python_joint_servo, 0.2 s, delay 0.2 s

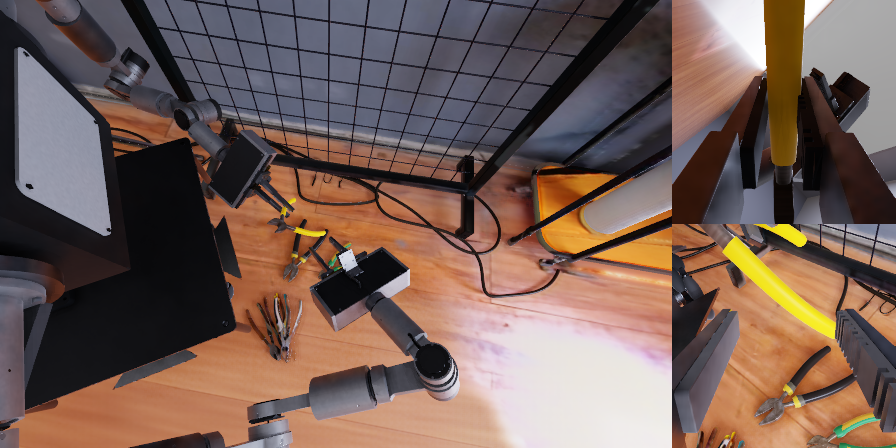R joints 137 -77 -89 -60 73 118 -75, 380 -166 371, -22 84 -50, 98 17 -14, 42. L joints -91 -73 -46 112 -42 -27 72, 335 -49 354, 47 -85 -22, 72 23 66, 12. Camera 317 -353 991, 16 34 -93, 93 -36 3
right.servo_j([2.400, -1.347, -1.554, -1.052, 1.277, 2.063, -1.317])
right.gripper.move(0.042)
left.servo_j([-1.583, -1.280, -0.803, 1.956, -0.734, -0.468, 1.256])
left.gripper.move(0.012)

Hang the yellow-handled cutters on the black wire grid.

right.servo_j([2.396, -1.330, -1.536, -1.083, 1.386, 2.081, -1.667])
left.servo_j([-1.542, -1.320, -0.856, 1.979, -0.860, -0.506, 1.119])
left.gripper.move(0.000)
